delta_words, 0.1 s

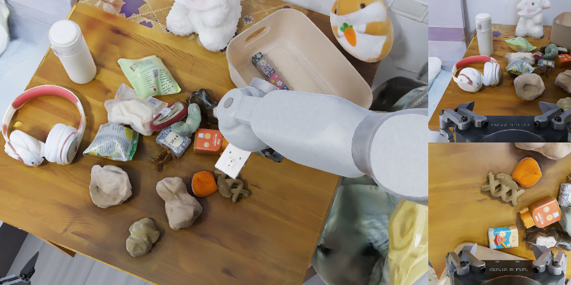R 82 1045 390, 8 97 24, -84 -6 54, 87. L -355 968 173, 24 58 78, 96 0 -29, 102. Camera 1156, 0 94 35, 100 0 0

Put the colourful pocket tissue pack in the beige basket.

R left 2 down 18 away 1 tipnear 1 ccw 5 tipright 2 open 1
